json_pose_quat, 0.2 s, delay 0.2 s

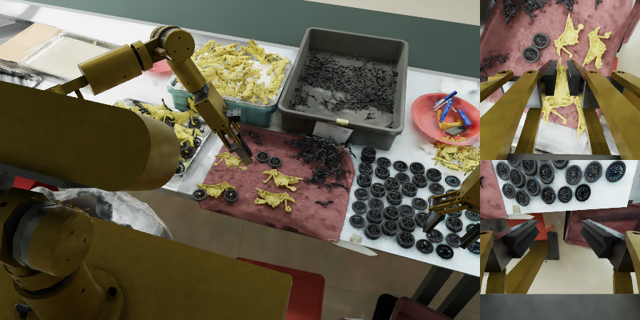R 455 -419 134, 1 16 -99, -7 -98 -16, 66. L 596 63 77, 7 -48 -87, -94 -32 10, 14. Camera -142 -165 881, 65 22 -73, 32 -95 0
{"right": {"position": [0.455, -0.419, 0.134], "rotation": [0.080, -0.996, 0.036, -0.001], "gripper": 0.066}, "left": {"position": [0.596, 0.063, 0.077], "rotation": [0.185, 0.793, -0.555, 0.173], "gripper": 0.014}}

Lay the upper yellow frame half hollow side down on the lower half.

{"right": {"position": [0.501, -0.317, 0.166], "rotation": [0.249, -0.963, 0.103, 0.009], "gripper": 0.067}, "left": {"position": [0.612, 0.064, 0.108], "rotation": [0.323, 0.848, -0.373, 0.195], "gripper": 0.000}}
